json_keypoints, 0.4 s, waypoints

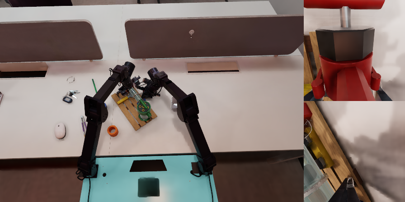R 429 29 24, -11 60 -79, -2 -80 -60, 0. L 476 97 43, 14 -11 -98, 56 -81 17, 62. Camera -112 -27 968, 48 0 -88, -3 -100 -1
{"right": {"points": [442.9, -42.6, 118.8, 429.5, 37.3, 29.7, 429.2, 21.3, 17.7]}, "left": {"points": [459.1, 110.5, 160.8, 498.6, 63.5, 49.8, 452.9, 130.3, 35.7]}}

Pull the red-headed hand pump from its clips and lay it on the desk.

{"right": {"points": [443.1, -40.7, 110.9, 430.5, 36.7, 19.5, 430.3, 20.4, 7.9]}, "left": {"points": [457.1, 109.7, 159.5, 485.1, 78.4, 45.1, 461.4, 112.9, 37.8]}}
